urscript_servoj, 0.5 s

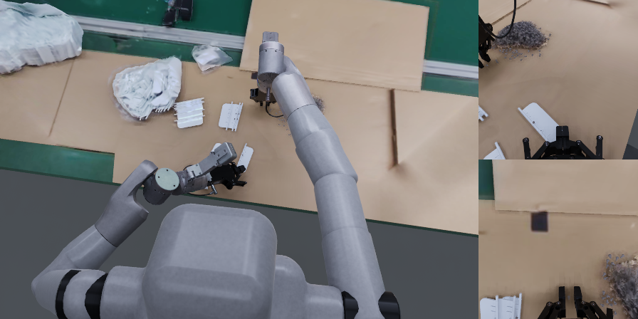R joints 70 -7 -58 -22 114 62 -62, 581 -65 17, 11 0 -99, 0 -100 0, 12. L joints -3 33 33 -114 -15 38 -25, 365 -8 27, 41 -72 -56, -87 -49 0, 0. Camera -15 -25 1175, 34 2 -94, 7 -100 0
servoj([1.2241, -0.1172, -1.0102, -0.3909, 1.9917, 1.0869, -1.0771]) # right
rq_move(211) # right
servoj([-0.0457, 0.5750, 0.5831, -1.9885, -0.2691, 0.6629, -0.4313]) # left
rq_move(255) # left

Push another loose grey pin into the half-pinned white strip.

servoj([1.2359, -0.1091, -1.1378, -0.3831, 2.0734, 1.0621, -1.0275]) # right
rq_move(214) # right
